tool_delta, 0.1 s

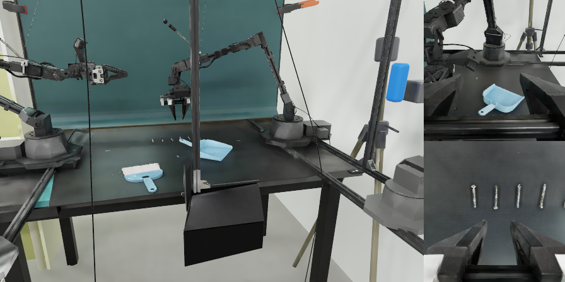R -141 322 1282, 3 100 0, -97 3 -23, 26. L -307 117 1086, 97 0 24, 24 -3 -97, 65. Camera 425, 0 32 95, 100 0 0

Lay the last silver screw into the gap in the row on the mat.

R502505493498500500502 L500500500500500500500
